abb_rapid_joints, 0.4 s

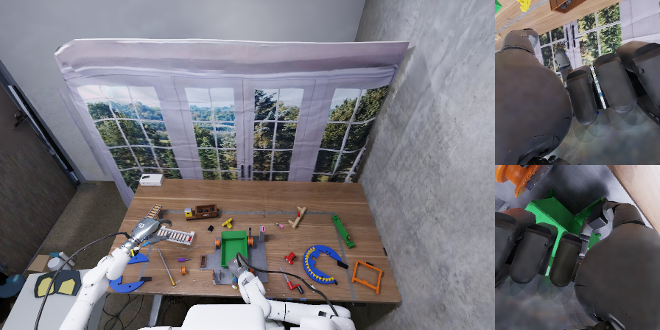R joints -34 -38 -79 -132 -79 -54 52, 366 28 50, 1 -10 -99, -100 -5 0, 17, tips -68 -149 224, -68 -174 226, -35 -148 128, -15 -150 123, 1 -156 117. L joints 86 66 -17 -98 16 -31 9, 503 327 235, 37 -46 -81, 92 4 40, 28, tips -56 152 219, -57 189 220, -27 155 120, -5 155 118, 13 161 109. Camera -129 -55 1312, 70 1 -71, 1 -100 -1
T_ROB_R: MoveAbsJ [-34.0,-38.1,-78.7,-131.7,-79.1,-53.6,51.5], vmax, fine, tool0;
T_ROB_R: g_MoveTo 17.4;
T_ROB_R: Set_thumb [-68.3,-148.5,224.3];
T_ROB_R: Set_index [-68.1,-174.4,226.1];
T_ROB_R: Set_middle [-34.6,-147.6,128.1];
T_ROB_R: Set_ring [-14.8,-149.8,122.6];
T_ROB_R: Set_little [1.1,-156.0,117.4];
T_ROB_L: MoveAbsJ [85.6,66.3,-17.4,-98.3,16.1,-30.9,8.7], vmax, fine, tool0;
T_ROB_L: g_MoveTo 27.9;
T_ROB_L: Set_thumb [-56.3,152.2,219.4];
T_ROB_L: Set_index [-56.8,188.6,220.3];
T_ROB_L: Set_middle [-27.1,155.1,119.9];
T_ROB_L: Set_ring [-5.1,154.7,117.7];
T_ROB_L: Set_little [13.2,161.0,108.9];

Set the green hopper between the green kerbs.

T_ROB_R: MoveAbsJ [-35.0,-38.4,-78.6,-131.2,-78.2,-53.5,49.0], vmax, fine, tool0;
T_ROB_R: g_MoveTo 0.0;
T_ROB_R: Set_index [-68.0,-174.2,226.0];
T_ROB_L: g_MoveTo 29.0;
T_ROB_L: Set_thumb [-56.3,152.3,219.4];
